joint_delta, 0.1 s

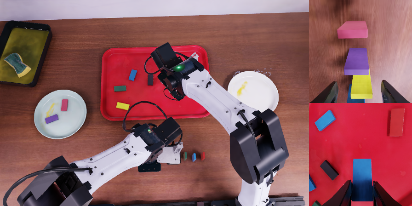R joints 30 113 90 -49 13 80, 406 -53 104, 36 -4 -93, -73 -63 -26, 19. L joints -52 94 56 -51 0 38, 169 37 44, 1 0 -100, -100 -1 -1, 46. Camera 27 28 902, 36 -1 -93, -4 -100 0

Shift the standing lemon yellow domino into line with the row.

R500500500500500500493 L500503499497501500494
